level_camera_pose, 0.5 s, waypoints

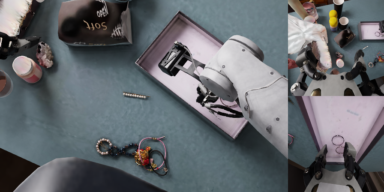R 151 994 171, -3 100 2, 60 0 80, 53. L -254 815 281, 52 57 63, 78 -2 -63, 120. Camera 1033, 0 99 15, 100 0 0
R538749293497600502560500580053 L436704320552557563578498437120

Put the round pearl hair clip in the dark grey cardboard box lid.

R527739287493600505559500581054
